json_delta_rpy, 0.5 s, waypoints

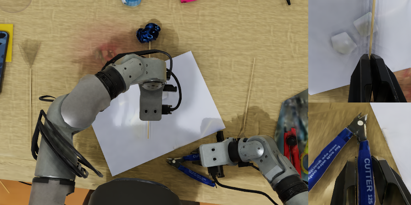R 151 -119 12, -22 69 -69, 97 25 -6, 17. L 307 20 23, 0 3 -100, -13 99 3, 2. Camera 147 15 848, 15 -2 -99, 14 -99 4

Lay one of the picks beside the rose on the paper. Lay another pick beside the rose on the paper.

{"right": {"position": {"x": 1.2, "y": -0.7, "z": 20.9}, "rotation": {"roll": 0.4, "pitch": -0.1, "yaw": 0.0}, "grip": 0.34}, "left": {"position": {"x": 0.4, "y": -0.1, "z": 17.2}, "grip": 0.22}}
